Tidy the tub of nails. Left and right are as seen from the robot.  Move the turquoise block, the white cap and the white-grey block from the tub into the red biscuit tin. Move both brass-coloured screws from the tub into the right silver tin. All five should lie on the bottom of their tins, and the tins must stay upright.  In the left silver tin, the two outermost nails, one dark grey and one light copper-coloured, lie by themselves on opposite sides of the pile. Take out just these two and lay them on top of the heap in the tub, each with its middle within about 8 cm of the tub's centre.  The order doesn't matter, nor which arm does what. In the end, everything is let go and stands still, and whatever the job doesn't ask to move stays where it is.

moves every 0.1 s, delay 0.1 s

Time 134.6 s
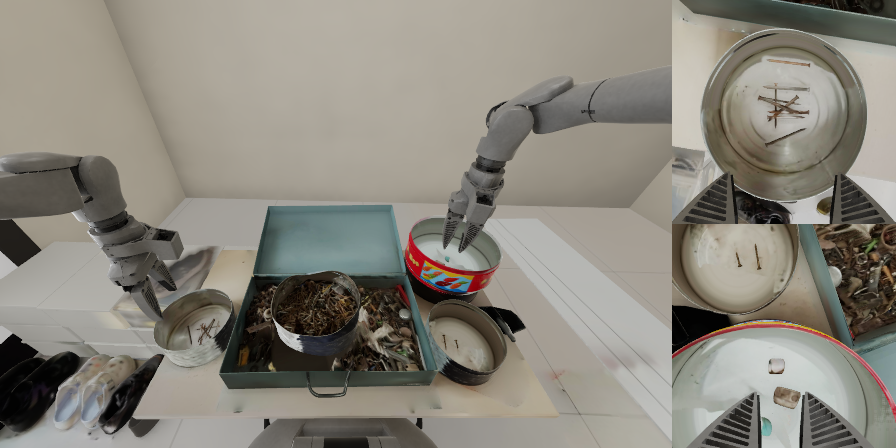C537 R583617382498600503406497534033e606519306 L393633344500600499517499401077e379514268 E500536

R502499498
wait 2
L508503501500501499500e501499503
L528511504500505496500e505494513
L547519505501509493500e510487523
L553518507502510493500e515479529
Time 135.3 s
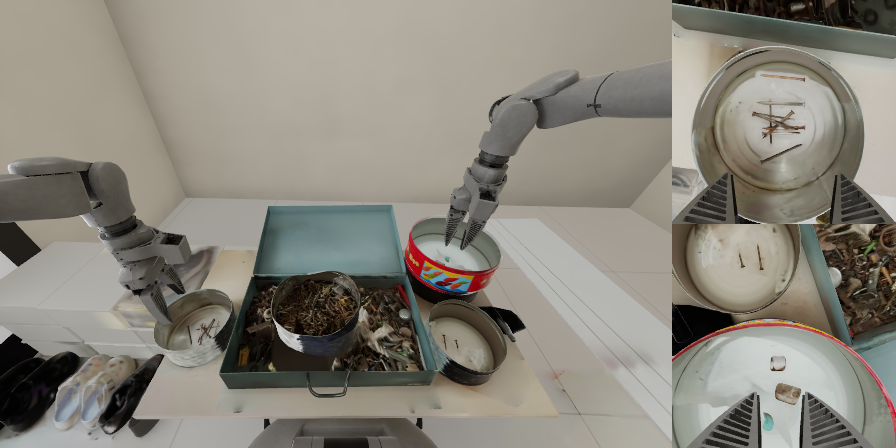C537 R583616381498600503406497533033e606518306 L404639343506600498511497401077e381512272 E500536

L544511510503507494500e517475528
L528507508503504497500e517477523
L513502506e512484514
L505498506e506492506
L503498503
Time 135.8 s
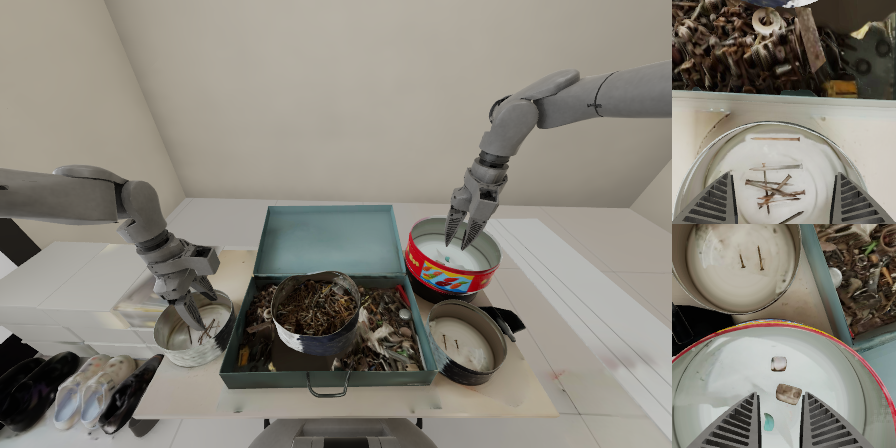C537 R583616381498600503406497534033e607518305 L416644345511599501505500400077e387505281 E500536

hold
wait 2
L501506501e501503504
L502522503e506508514
L504541504e511516526
L508554501e515524533
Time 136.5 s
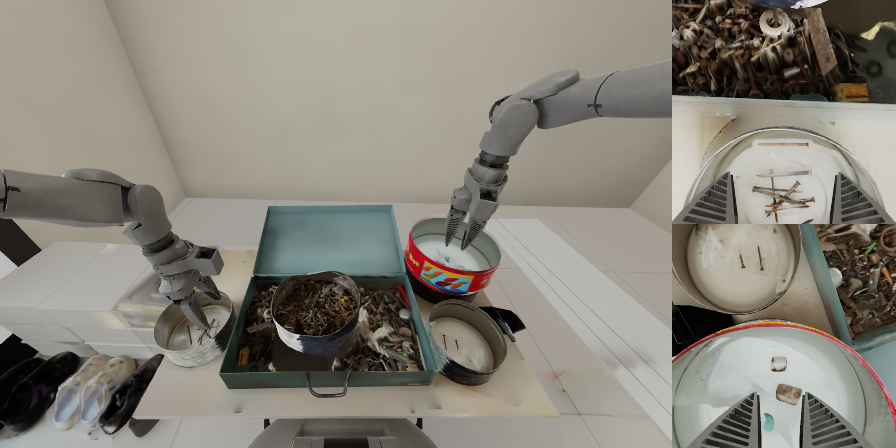C537 R583616381498600503406497534033e607518305 L418650348512599502505502400077e389507285 E500536

L511555495e516527531
L509541491e511521521
L504521493e505511510
L501507497
hold
